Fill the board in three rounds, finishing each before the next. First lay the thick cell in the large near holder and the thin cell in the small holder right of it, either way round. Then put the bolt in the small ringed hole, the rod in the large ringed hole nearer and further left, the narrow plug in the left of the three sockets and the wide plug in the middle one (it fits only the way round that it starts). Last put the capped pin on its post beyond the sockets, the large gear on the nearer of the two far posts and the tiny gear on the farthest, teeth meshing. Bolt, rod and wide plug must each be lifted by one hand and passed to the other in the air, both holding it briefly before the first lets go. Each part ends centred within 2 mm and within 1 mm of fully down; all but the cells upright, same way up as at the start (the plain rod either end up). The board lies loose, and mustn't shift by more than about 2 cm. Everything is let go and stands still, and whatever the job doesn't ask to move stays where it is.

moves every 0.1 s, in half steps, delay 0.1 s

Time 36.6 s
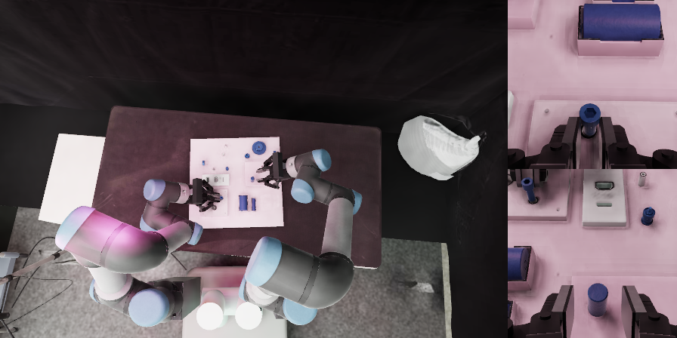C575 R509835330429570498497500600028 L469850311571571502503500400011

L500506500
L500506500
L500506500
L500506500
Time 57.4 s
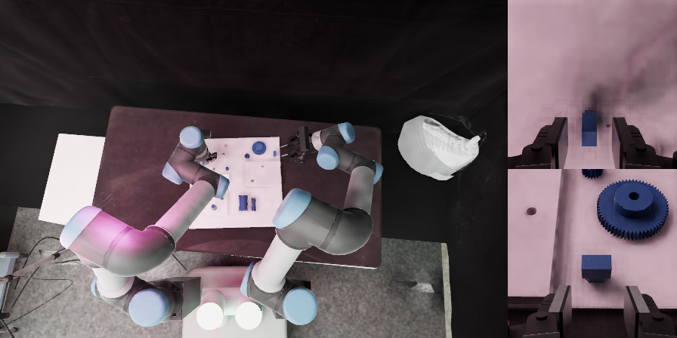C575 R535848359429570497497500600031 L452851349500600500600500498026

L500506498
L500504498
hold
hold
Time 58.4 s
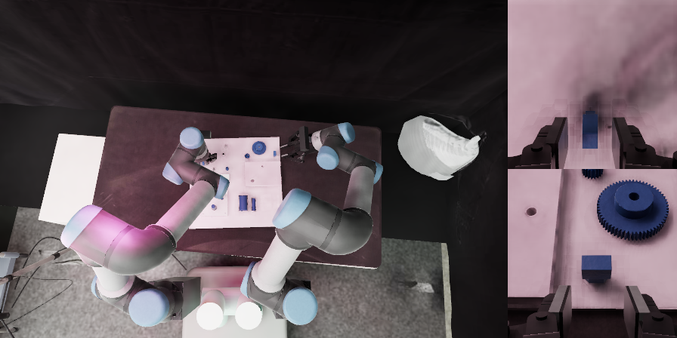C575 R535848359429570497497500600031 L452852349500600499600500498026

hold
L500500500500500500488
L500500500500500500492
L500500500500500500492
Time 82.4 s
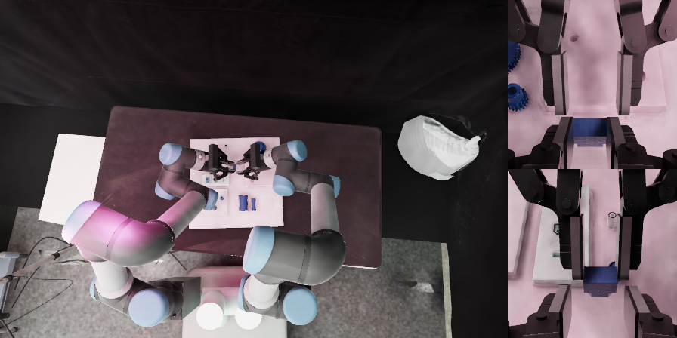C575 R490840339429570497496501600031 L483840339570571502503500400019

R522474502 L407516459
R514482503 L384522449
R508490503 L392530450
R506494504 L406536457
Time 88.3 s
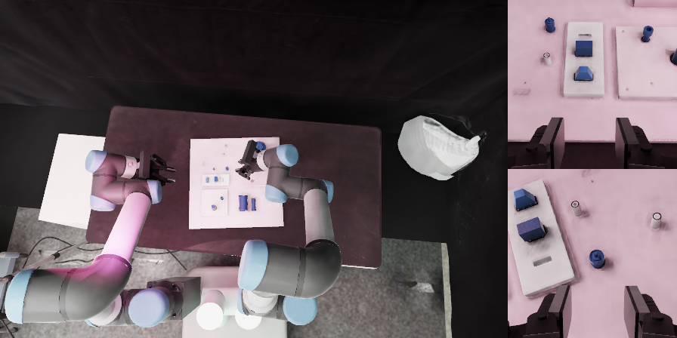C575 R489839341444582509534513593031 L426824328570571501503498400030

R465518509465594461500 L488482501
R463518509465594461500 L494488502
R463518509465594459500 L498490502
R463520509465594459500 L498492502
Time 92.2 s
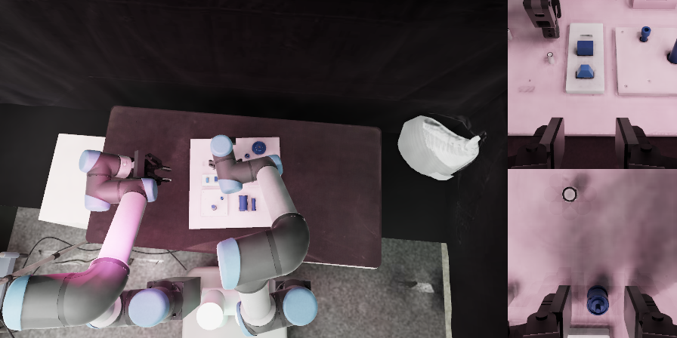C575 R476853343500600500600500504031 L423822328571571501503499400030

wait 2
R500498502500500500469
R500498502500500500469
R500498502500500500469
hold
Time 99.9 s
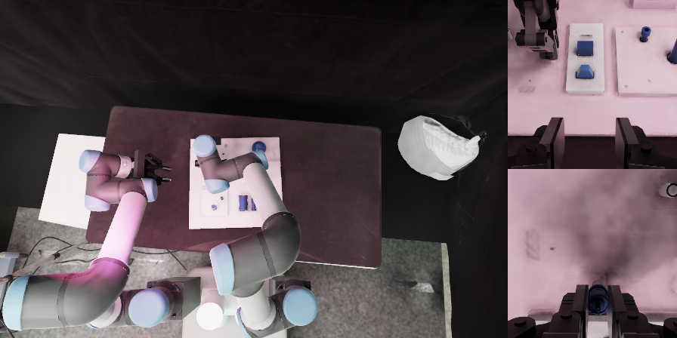C575 R462850342500600500600500504011 L423822328571571501503499400030

R504502498
R502502498
R502502498
R502502498
R502502498
R502502498
R502502498
R502502498
R502502498500500500514
R502502498500500500511
R502502498500500500511
R502500498500500500511
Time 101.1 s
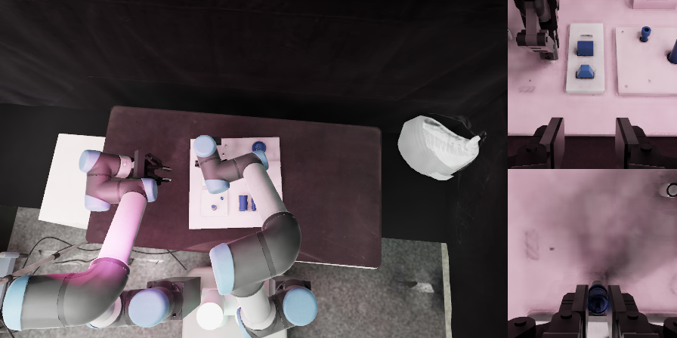C575 R462850342500600500600500504014 L423822328571571501503499400030

R502492498500500500505
R502484500
R504466504
R509448507
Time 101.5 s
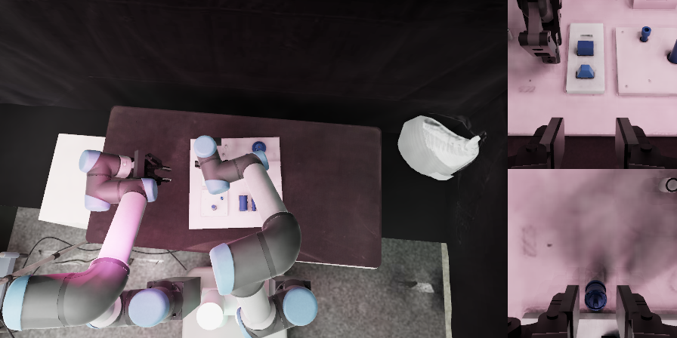C575 R463850341500600500600500504022 L423822328571571501503499400030

R536444525
R565446541
R607458564
R643472581
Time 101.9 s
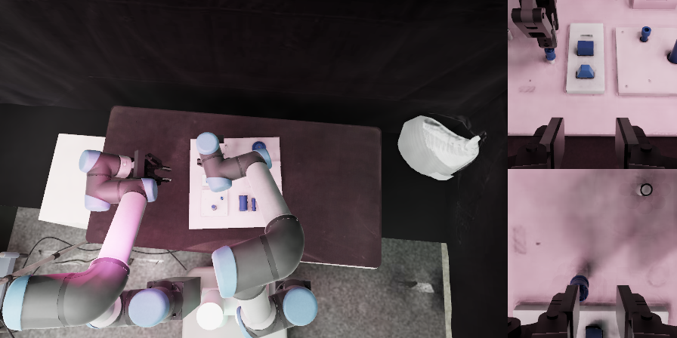C575 R467846343500600499600500504022 L423822328571571501503499400030

R668480595502500500525
R683486602502500500525
R687490604502500500525
R687494602502500500525
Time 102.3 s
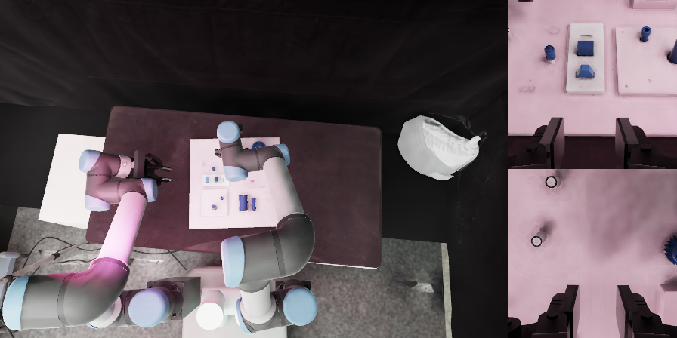C575 R485844353500600499600500504029 L423822328571571501503499400030

R657496586502500500512
R630496572
R586496549
R553496532
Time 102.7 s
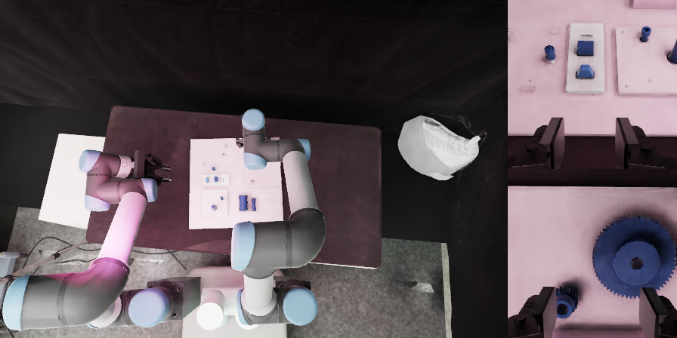C575 R505844363500600499600500504047 L423822328571571501503499400030

R528496520
R513496513
R505496510
R500496504
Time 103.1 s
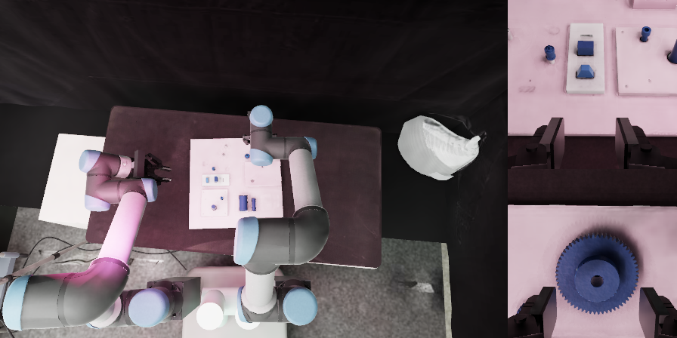C575 R510844366500600500600500504047 L423822328571571501503499400030

R496498502
R496498498
R496500498
R496500496
R496500496
R496500496
R496500498
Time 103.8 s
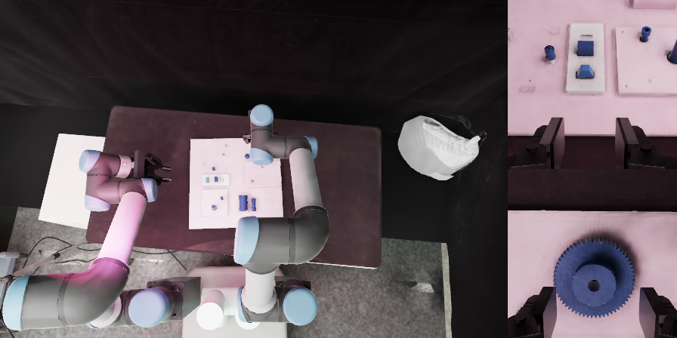C575 R510843366500600500600500504047 L423822328571571501503499400030

hold
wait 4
R502508500
R502516500
R502532500
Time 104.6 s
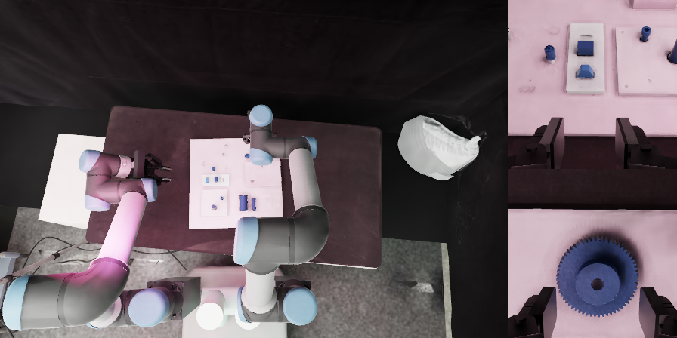C575 R510844366500600500600500504047 L423822328571571501503499400030

R500550500
R500552500
R500552500
R500540500
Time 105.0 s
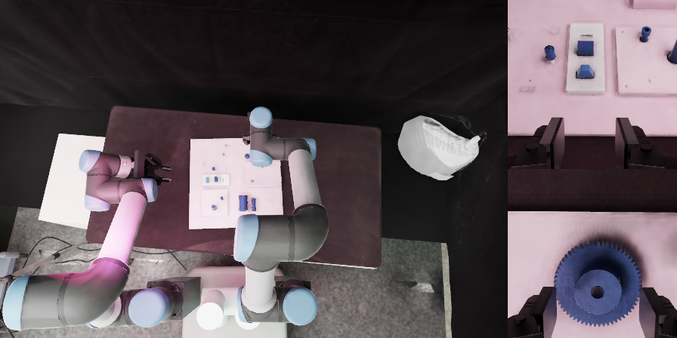C575 R510848366500600500600500504047 L423822328571571501503499400030

R500530498
R500520498
R500514498
R500510500
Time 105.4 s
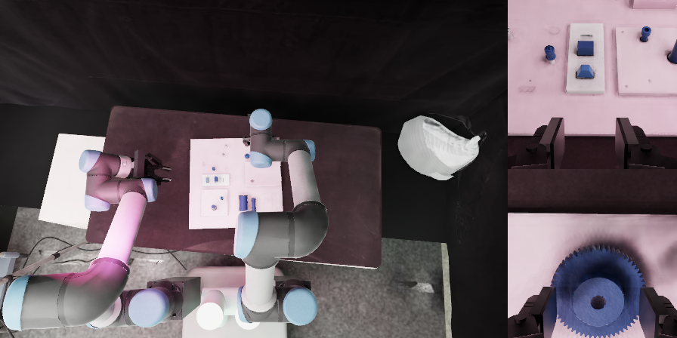C575 R510851366500600500600500504047 L423822328571571501503499400030

R500508500
R500508500
R500504500
hold
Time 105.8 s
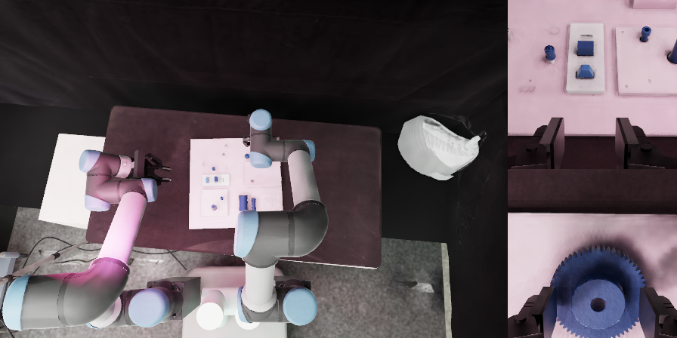C575 R510852366500600500600500504047 L423822328571571501503499400030

hold
hold
hold
R500498500500500500460
R500498500500500500460
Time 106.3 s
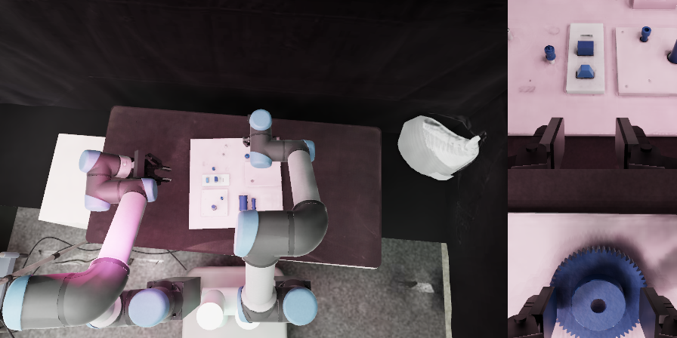C575 R510852366500600500600500504047 L423822328571571501503499400030

R500498500500500500460
hold
R500498500500500500466
R500498500500500500471
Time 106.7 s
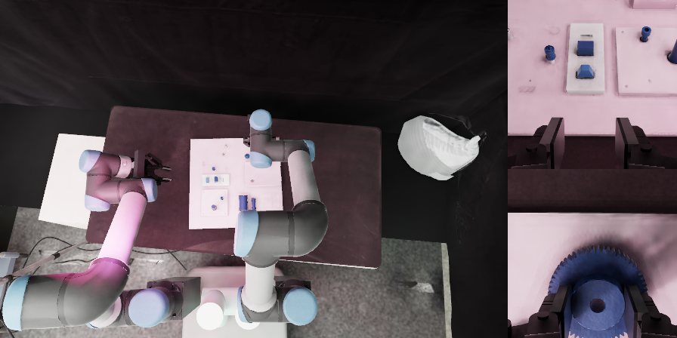C575 R510852366500600500600500504029 L423822328571571501503499400030

R500498500500500500471
R500498500500500500471
R500498500
R500500502
R500500502
R500500502
R500490502
R500482500
R492464499
R482448495
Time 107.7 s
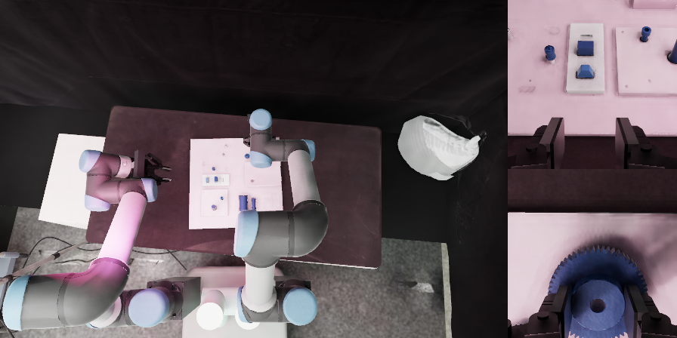C575 R510852366500600500600500504029 L423822328571571501503499400030

R447450490
R414456483
R382470477
R357482471
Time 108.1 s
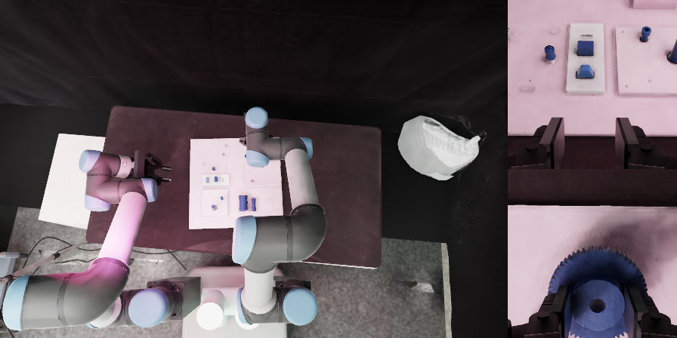C575 R504846365500600500600500504029 L423822328571571501503499400030

R343490468
R335494467
R349504468
R367512470
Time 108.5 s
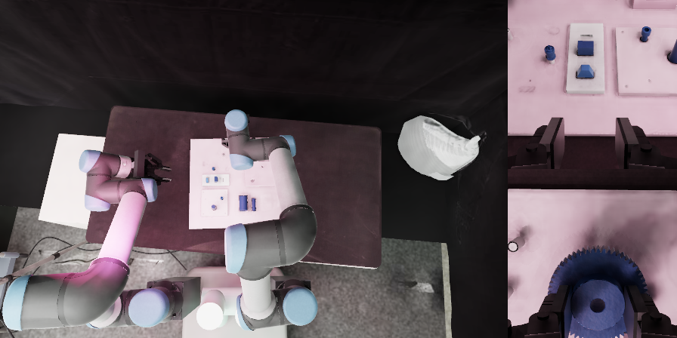C575 R486844362500600500600500504029 L423822328571571501503499400030

R404516477
R437520485
R465516491
R482514495
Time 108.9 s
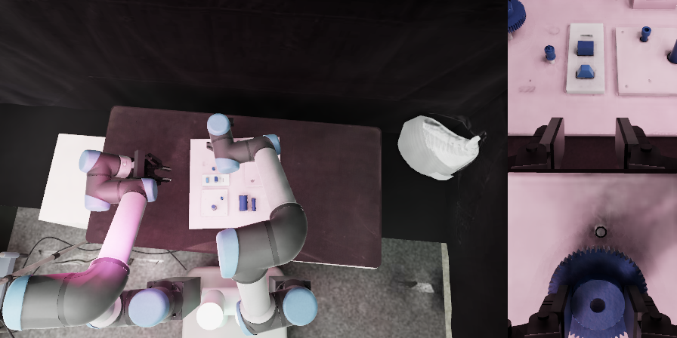C575 R474845359500600500600500504029 L423822328571571501503499400030

R492510499
R496508498
R498506500
R498506500
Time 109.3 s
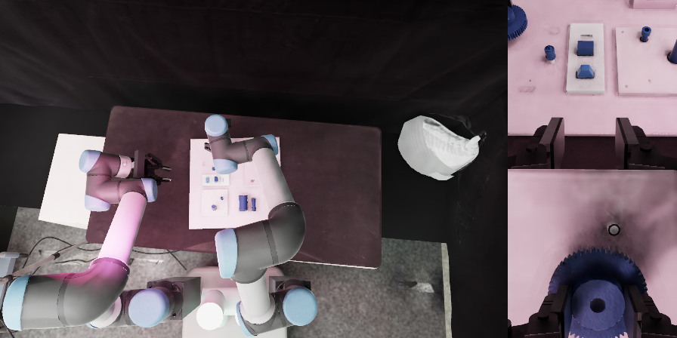C575 R472846358500600500600500504029 L423822328571571501503499400030

R500506500
R500504500
hold
hold
hold
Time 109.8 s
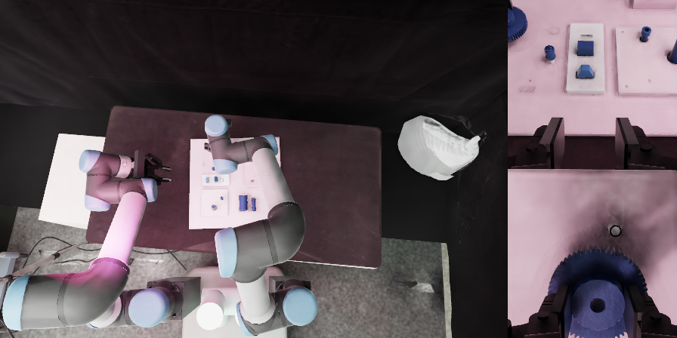C575 R472847358500600500600500504029 L423822328571571501503499400030

hold
R500500500
R500502498
R500504498
R500508498
R502510498
R502510498
R502510498
R502510498
R502510498
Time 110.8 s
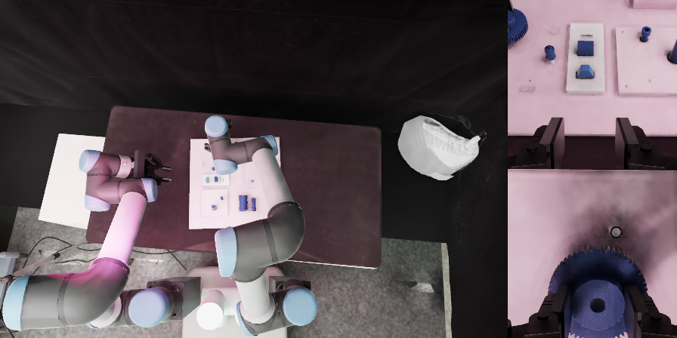C575 R472847358500600500600500504029 L423822328571571501503499400030

R502510498
R502510498
R502508498
R500506498
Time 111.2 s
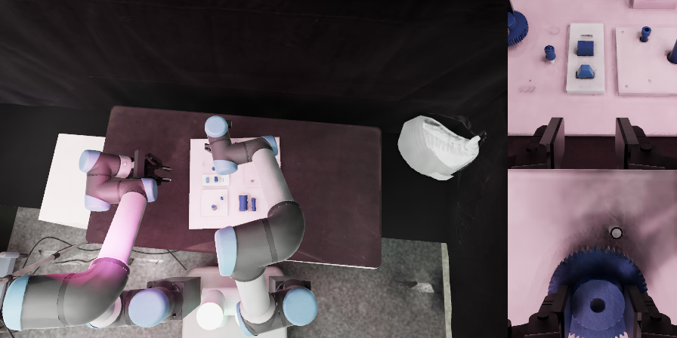C575 R472848358500600500600500504029 L423822328571571501503499400030

R500504498
R502504498
R502504498
hold
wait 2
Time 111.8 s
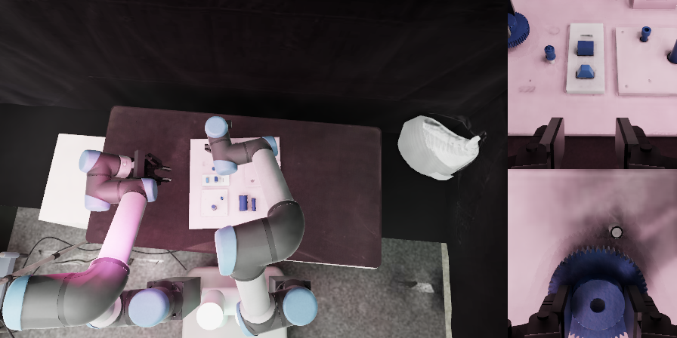C575 R472849358500600500600500504029 L423822328571571501503499400030

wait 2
R500502500
R500504500
R500508500
R500514500
R500516500
R500516502
R500512502
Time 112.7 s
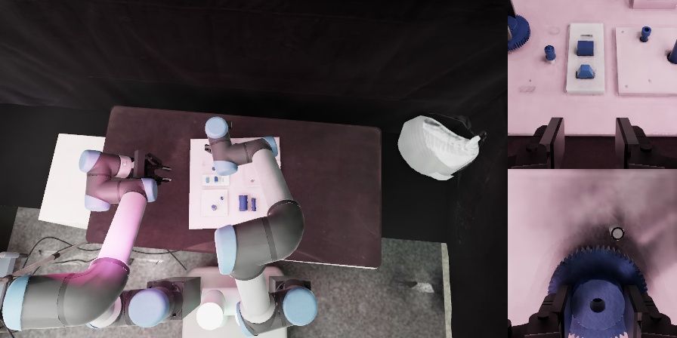C575 R472851358500600500600500504029 L423822328571571501503499400030

R500510500
R500506500500500500515
R500504500500500500515
R500502500500500500515
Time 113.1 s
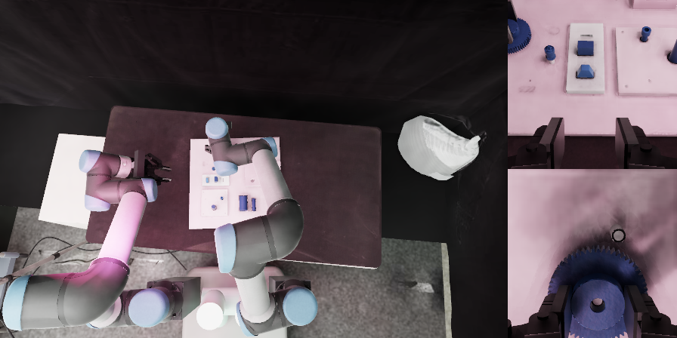C575 R472852358500600500600500504029 L423822328571571501503499400030

R500500500500500500515
R500494502500500500512
R500486502
R504472502
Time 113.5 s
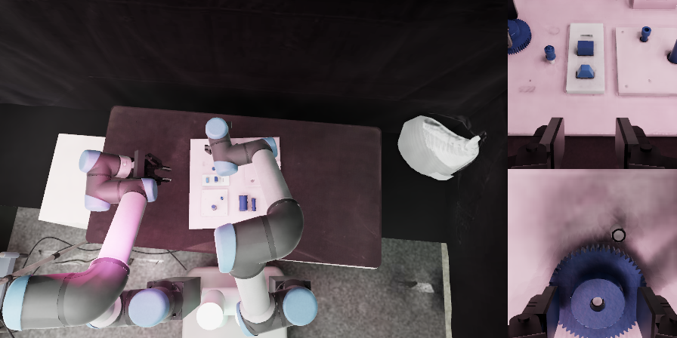C575 R472852358500600499600500504044 L423822328571571501503499400030

R506458502
R538452501
R570450500
R614458499
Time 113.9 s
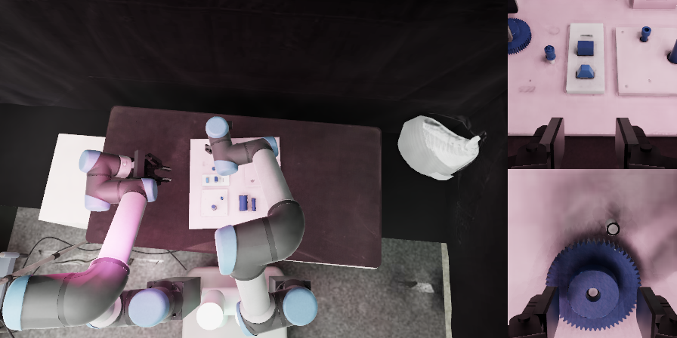C575 R473849357500600499600500504044 L423822328571571501503499400030

R648468498
R642476497502500500486
R626482498502500500486
R588486499502500500486
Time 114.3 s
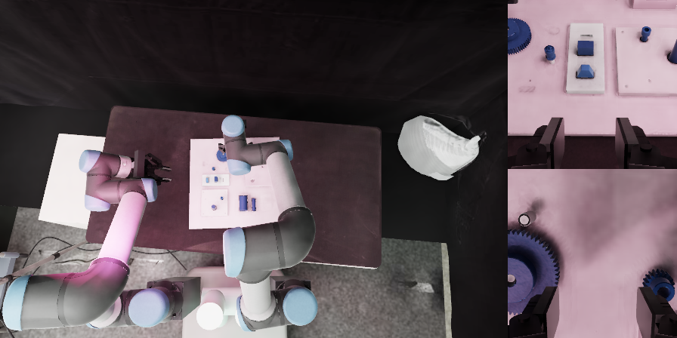C575 R488846357500600499600500504044 L423822328571571501503499400030

R554488500
R530490502
R514490501
R506492502
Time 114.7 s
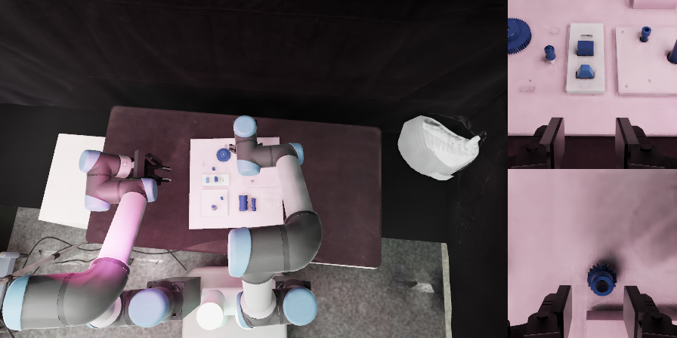C575 R497846357500600499600500504030 L423822328571571501503499400030

R500494502
R498496502
R496498502
R496500500
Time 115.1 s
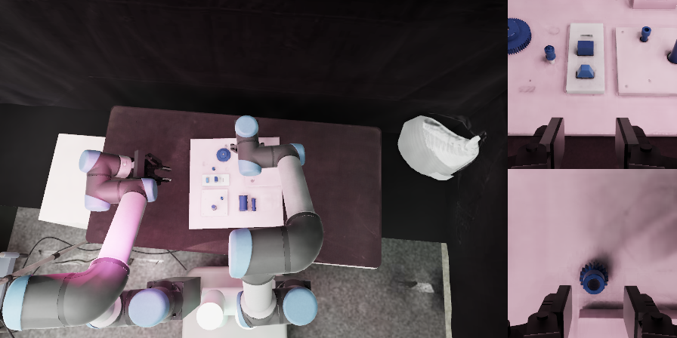C575 R498845357500600500600500504030 L423822328571571501503499400030

R496500500
R496500500
R496500500
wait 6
R500510500
R500518500
R500532500
R500544500
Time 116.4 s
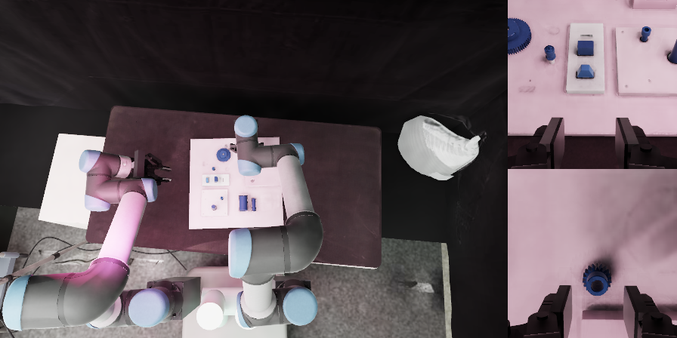C575 R497845357500600500600500504030 L423822328571571501503499400030

R500544498
R500542498
R500532498
R500524498
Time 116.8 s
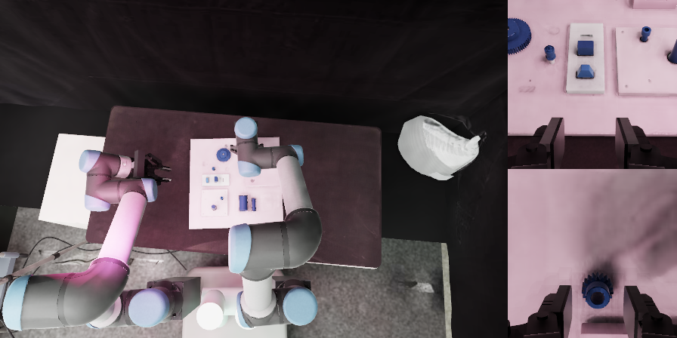C575 R497850357500600500600500504030 L423822328571571501503499400030

R500516498
R500510498
R500506498
R500504496
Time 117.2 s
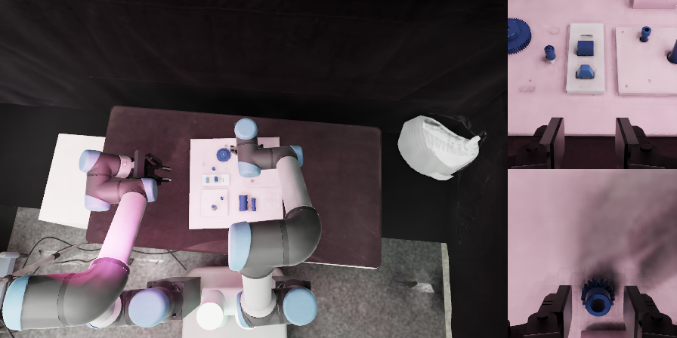C575 R497852357500600500600500504030 L423822328571571501503499400030

R502504496
hold
hold
hold
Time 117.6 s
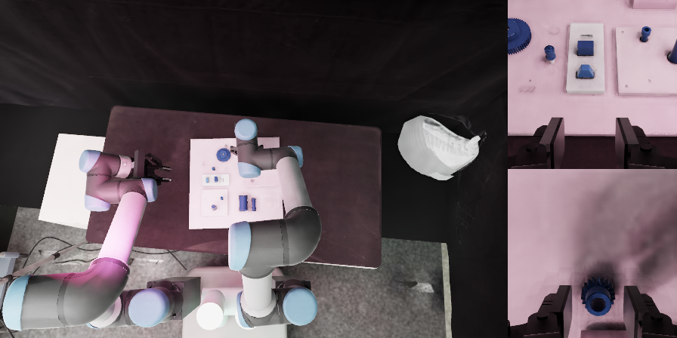C575 R497852357500600500600500504030 L423822328571571501503499400030

hold
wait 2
R500498502500500500470
R500498502500500500470
R500498502500500500470
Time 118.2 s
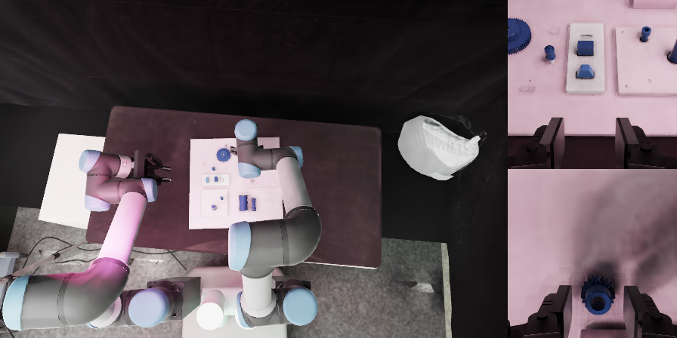C575 R497852357500600500600500504030 L423822328571571501503499400030

hold
R500498502500500500483
R500498502500500500487
R500498502500500500487
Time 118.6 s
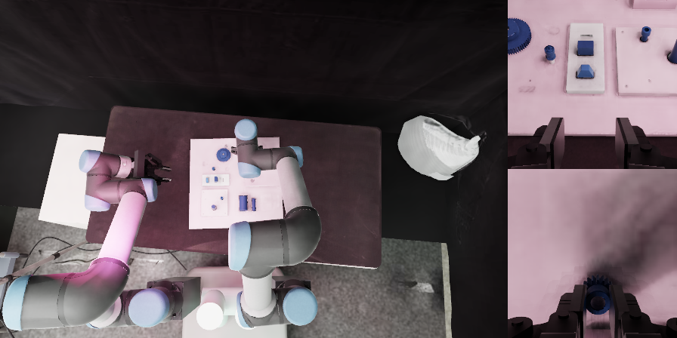C575 R497852357500600500600500504014 L423822328571571501503499400030

R500500502500500500487
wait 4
R500492498
R500484500
R492466503500502500490
R487450507500504500490
R456448522502510500490
R428454534502514500490
